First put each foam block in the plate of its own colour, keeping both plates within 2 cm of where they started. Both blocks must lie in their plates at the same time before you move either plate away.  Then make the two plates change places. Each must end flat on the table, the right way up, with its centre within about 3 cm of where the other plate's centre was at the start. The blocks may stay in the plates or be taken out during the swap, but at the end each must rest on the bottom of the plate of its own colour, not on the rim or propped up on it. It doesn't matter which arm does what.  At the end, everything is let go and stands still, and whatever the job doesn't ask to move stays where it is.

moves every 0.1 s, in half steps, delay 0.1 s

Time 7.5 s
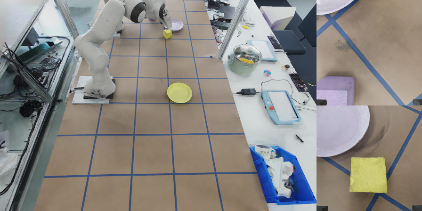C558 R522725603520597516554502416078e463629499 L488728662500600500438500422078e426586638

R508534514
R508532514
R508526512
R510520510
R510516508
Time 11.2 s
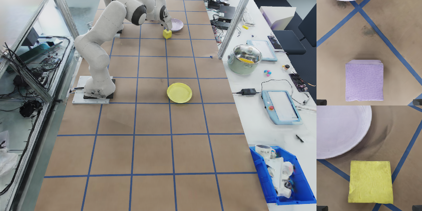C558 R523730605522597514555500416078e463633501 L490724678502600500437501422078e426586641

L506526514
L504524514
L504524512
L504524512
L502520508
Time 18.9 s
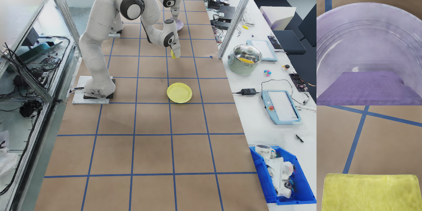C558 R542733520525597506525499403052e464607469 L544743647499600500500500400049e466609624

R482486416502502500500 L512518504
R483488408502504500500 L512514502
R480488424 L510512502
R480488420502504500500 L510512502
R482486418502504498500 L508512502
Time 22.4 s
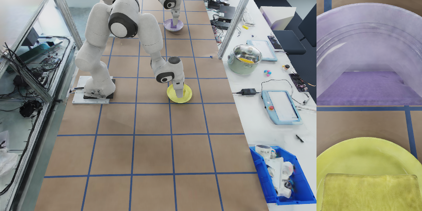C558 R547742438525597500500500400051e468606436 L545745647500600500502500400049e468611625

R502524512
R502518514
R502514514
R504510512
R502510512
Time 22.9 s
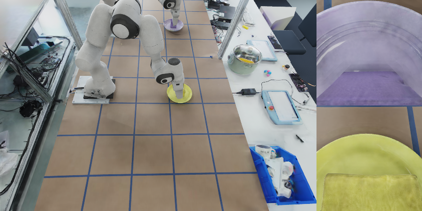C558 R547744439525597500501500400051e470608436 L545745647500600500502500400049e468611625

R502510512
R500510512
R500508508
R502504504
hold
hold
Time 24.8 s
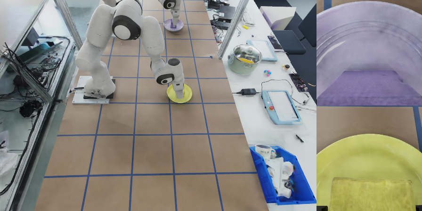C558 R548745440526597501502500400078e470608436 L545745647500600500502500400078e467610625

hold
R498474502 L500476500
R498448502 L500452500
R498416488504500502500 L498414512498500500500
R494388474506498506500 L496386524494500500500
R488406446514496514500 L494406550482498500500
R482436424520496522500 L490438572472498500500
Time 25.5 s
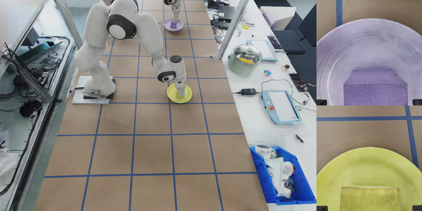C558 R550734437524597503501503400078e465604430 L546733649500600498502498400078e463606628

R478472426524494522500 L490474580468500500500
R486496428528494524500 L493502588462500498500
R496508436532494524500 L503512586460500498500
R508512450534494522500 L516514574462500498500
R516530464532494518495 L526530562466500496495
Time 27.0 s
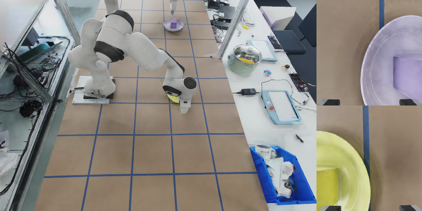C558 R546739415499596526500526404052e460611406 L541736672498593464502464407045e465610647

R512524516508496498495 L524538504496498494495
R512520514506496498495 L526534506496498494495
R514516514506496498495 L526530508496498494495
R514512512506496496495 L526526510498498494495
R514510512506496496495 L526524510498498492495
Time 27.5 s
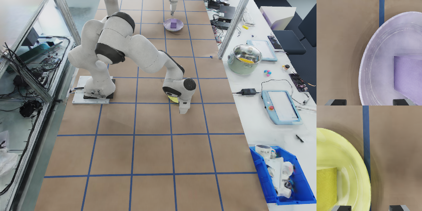C558 R546741415499596527500527404036e461613406 L541738671497593464502464407030e466611647

R514508512506496496495 L526522510498498492500
R512508512506496498495 L526522508496498492495
R512508510506498498500 L522522508496498496495
R510506508 L516518506
R506504504 L510510504
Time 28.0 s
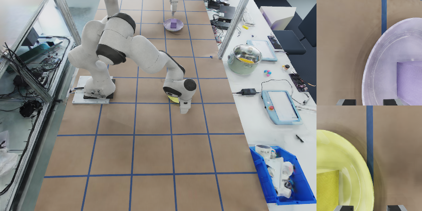C558 R547742416499596529502529404029e462613406 L544740672500593462502462407031e467613648

L504502500
L500496498
L498492496
R498496498 L496492498
R498498500 L496492498
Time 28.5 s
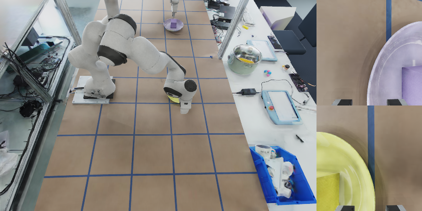C558 R548743417499595530502530405029e462614405 L545741673501593462502462407031e468614649

R496498500 L494492498
R496498500 L494492498
R496498500 L494492498
R496498500 L494492498
R496498500 L494492498
R496498500 L494494498
R496498500 L494496498
R498508500 L494508494
R500518502 L496518492
R500520502 L498520492
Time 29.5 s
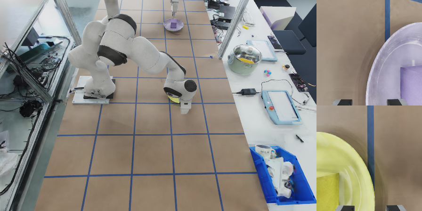C558 R548743416499595530502530405029e463615405 L545741672500592462502462408031e468614649

R502526506 L502524492
R502528508 L504528492
R502530510 L506530494
R504530510 L508534494
R504530508 L510538496
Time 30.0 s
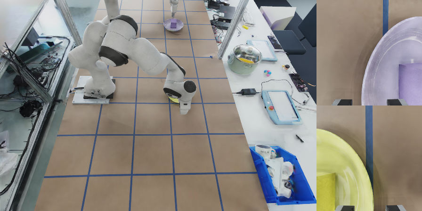C558 R547746417499595530502530405029e464616406 L544742670500592461503461408031e468614649

R504526508 L510540496
R506524506 L510540498
R506518504 L510536500
R506514502 L512530502
R506512502 L512526504
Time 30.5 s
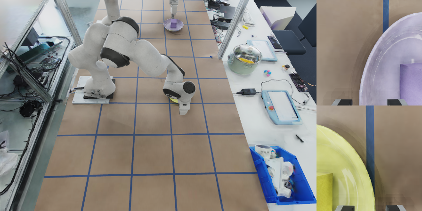C558 R547749418499595530501530405029e465617405 L544744670500592461503461408031e469616649

R508510500 L512524504
R508510500 L512522504
R506510500 L510518502
R506508500 L512510502
R506506498 L510504502
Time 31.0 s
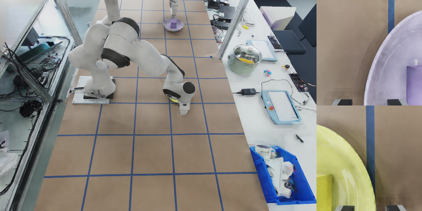C558 R547750418499595530502530405029e466618405 L544748670500593462502462407031e470617649

R504504498 L508498502
L502496500
hold
L496498498
L496498498
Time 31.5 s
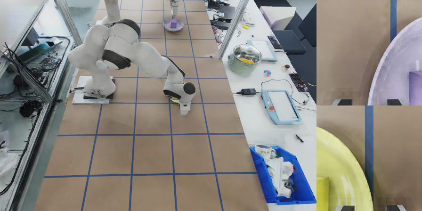C558 R548750418500595530503530405029e466619405 L545748670501593462502462407031e471618649

L496498498
L496498498
L496498498
L496498498
L496498498
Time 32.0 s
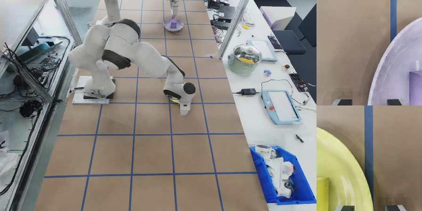C558 R548750418500595530502530405029e466619405 L546748670501593462502462407031e471618649

L496498498
R498496500498500500491 L496498498500500500491
R498496500498500500491 L496498498500500500491
R498496500500500500485 L496498498500500500485
R498496500500500500489 L496498500500500500487
R498496498500500500490 L498496500500500500489
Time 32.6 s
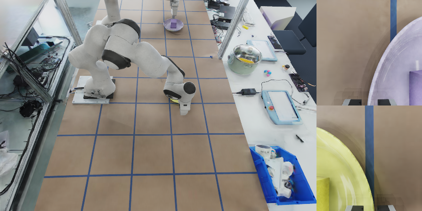C558 R548750418499595530502530405007e466619405 L545748670501593462502462408006e471618649

R498496498500500500493 L498498500502500500494
R498496498500500500495 L498498500502500500495
R498496498500500500495 L498498500502500500495
R498480500514500500493 L498476500496500500494
R498466502530500500493 L498456500492500500494
R498450502546500500493 L494432494486500500494
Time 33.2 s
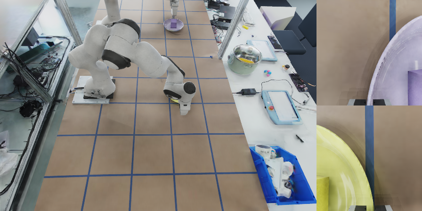C558 R548749419499595532501532405006e464619403 L545747670500592461502461408006e470617649

R500438500556500498494 L492412490484500498494
R506442504556500498494 L480424466486500498495
R512452512554500496495 L466442444492500498495
R518468522548500494496 L462462436
R528480546536500494496 L458478422
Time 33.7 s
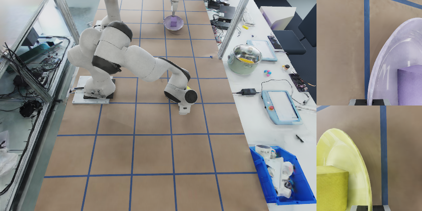C558 R546738418497583555500555417004e458618396 L543736664500589455501455411004e465610648

R534486564526500494496 L458484418
R536488578520500494496 L458488416
R539488590516500494496 L458488416
R541492598512502496496 L460486418
R543498604510504496496 L462484420
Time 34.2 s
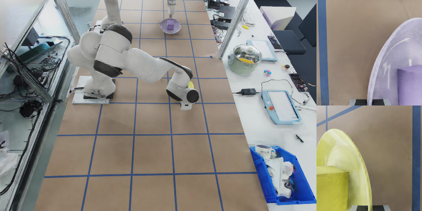C558 R550736431497579561502561421004e460620396 L534736646499589454500454411004e460604642

R536500584510504496496 L472484442
R534502584510504498496 L472484442
R533502586510504498496 L472484440502494498495
R537502594510506498496 L468484430502494498495
R534500578510506498496 L476484442
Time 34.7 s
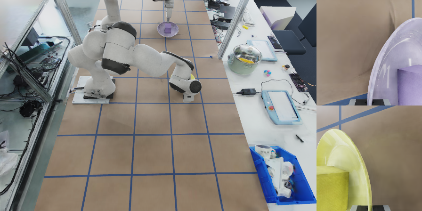C558 R554736444496579561503561421004e465621401 L529736635500589454500454411004e457601638

R536500584510506498496 L474484438
R537500586510506498496 L476484434
R541500594510506498496 L474486426
R540500578512504498496 L480486440
R540502584512504498496 L480486436
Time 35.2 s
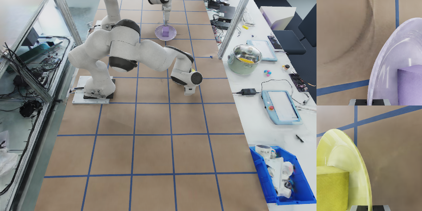C558 R558736460497580560503561420004e470622407 L523736621499589454500454411004e454599634

R541502586512506498496 L480486434
R541504594512506498496 L478486424
R538504580510506498496 L484486438
R536504584510506500496 L484486434
R535504588510506500496 L486486432
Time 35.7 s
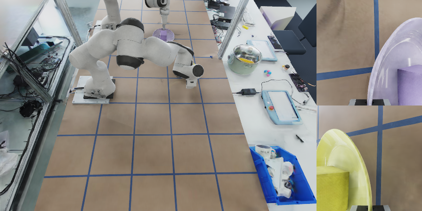C558 R562736475497579561503561421004e475625413 L518737608499589454500454411004e453598629

R537506594510506500496 L486488424
R534506576510504500496 L490488438
R532508580510504500496 L492490432
R532512582510506500496 L496490428
R531512590508506500496 L496492420
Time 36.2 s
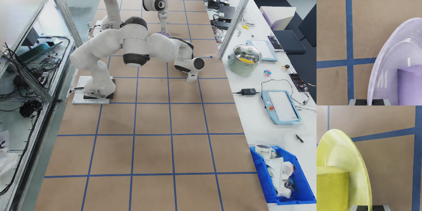C558 R565736490497579562503562421004e480627420 L515737595500589454500454411004e452597625

R528514576508506500496 L498494434
R526514582508506500496 L500498430
R526514584508506500496 L502502426
R525514592508506500496 L504506416
R524514576508504500496 L508508430
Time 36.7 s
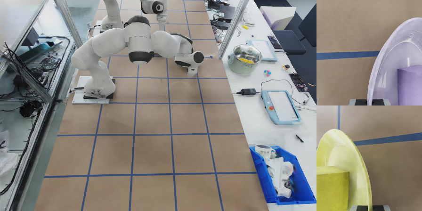C558 R567737503498579562503562421004e484630427 L512736584500589455500455411004e452597621

R524514580508504502496 L512514430
R524516584508506502496 L518520430
R523516592508506502496 L522524426498494500495
R523528588500506500496 L522536432500494500495
R522538578494506500496 L524546442502494500495
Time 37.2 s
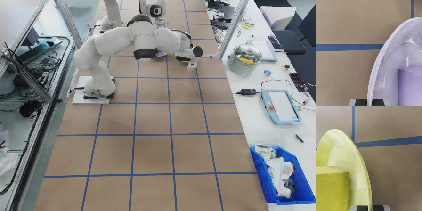C558 R568739520498579561503561421004e487633438 L510738572500590456499456410004e454600617

R520550552482506500496 L524552460504494500495
R520554530472504500496 L526556472504494500495
R520542514476504498524 L528544480502494500523
R518524504486502498524 L528530482502494500523
R514510500494502498521 L526518482500494500521
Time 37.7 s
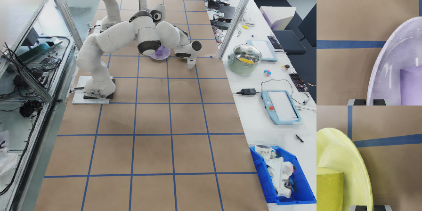C558 R569746526499586550502550414027e488635449 L510745570499591458500458409028e458603615

R512504494 L524510482
R510504492 L524508484
R508504494 L524508486
R504504498 L520510488
R502484490 L514488502
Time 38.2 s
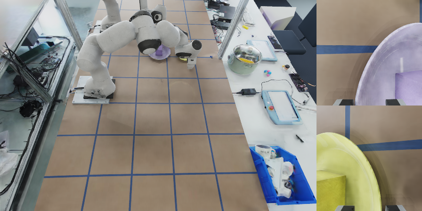C558 R570746525500587549502549413028e488635450 L513745568501591458502458409029e459604614

R502466480500500502500 L506464516504500500500
R482438460496500502500 L530434534506502500500
R460414444494498502500 L554408548508502500500
R426422448492498502500 L572412542506502500500
R396442457492498504500 L580428532504502500500
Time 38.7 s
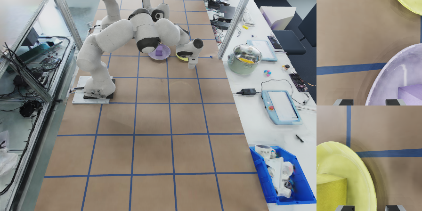C558 R569737519501588547502547412028e485629448 L523737573502592462503462408029e458603614

R378464469494498504500 L580452520504502502500
R394482481 L556474510504504504500
R396490485498500502500 L560488504504504504500
R398490485498502502500 L568500500504504504500
R392490485498502502500 L582504500506502506500
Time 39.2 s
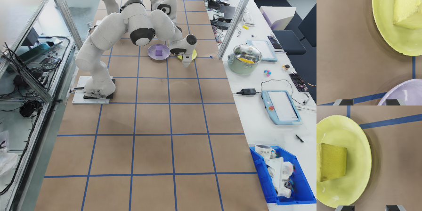C558 R555735517500590544503544410028e479618445 L536732575503593464502464407029e458604614

R408486485 L570506500504502506500
R404486485498502502500 L576506498504502506500
R402484485496504502500 L580506494506502506500
R394486485 L588504493506502506500
R408488487 L572500494506504504500
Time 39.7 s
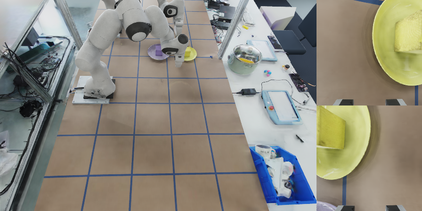C558 R541736517499591542503542409028e475612445 L551734574503594467503467406029e464610612

R404488489496502502500 L576508490504504504500
R400490489494502502500 L578516488506502504500
R394492491494502500500 L584520486506502506500
R414490491 L566516492506502506500
R418498494 L544520494504502504500
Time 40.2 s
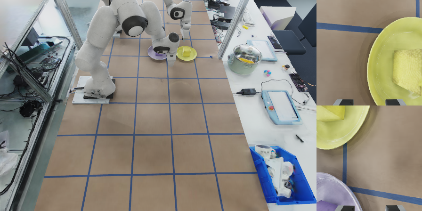C558 R527736518499592540503540408028e470608447 L565736571502595470502470405029e471619609

R428502494496504500500 L526522496
R432508496496504500500 L512520498
R436508498496504500500 L508514500
R444506500 L508508502
R456500500 L508500504
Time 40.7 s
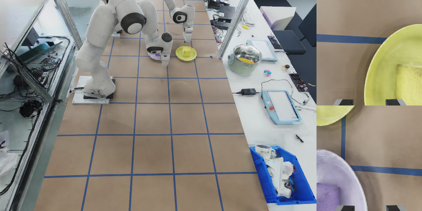C558 R517738518499592539503539408028e469606448 L568742569502595470502470405029e474626607

R468502500 L506494506
R476506498 L504490508
R478510498 L502488510
R480514498 L502486510
R480520500 L502488510
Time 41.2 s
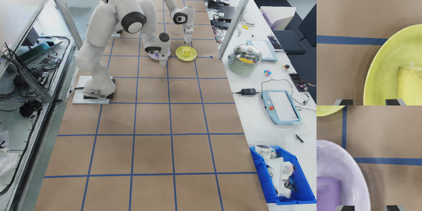C558 R515739520499592539503539408028e469606449 L568743568502595470502470405029e475627607

R482522500 L502488508
R484520500 L498490508
R486518498 L496492506
R486516498 L496492504
R488516496 L496494502
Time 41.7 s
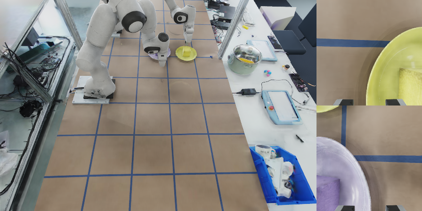C558 R514740520500593538504538408028e469606451 L569742569501596471502471404029e475627607

R488514496 L496494502
R488514496 L496494502
R488512498 L496494502
R492510498 L496494502
R496506498 L496496500
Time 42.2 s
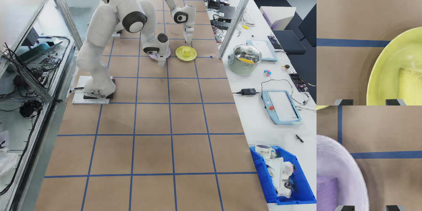C558 R512742520500593538501538407028e470607451 L569742569501596471502471404029e475627607

L496498500
L494500500
L494502500
L494502500
hold
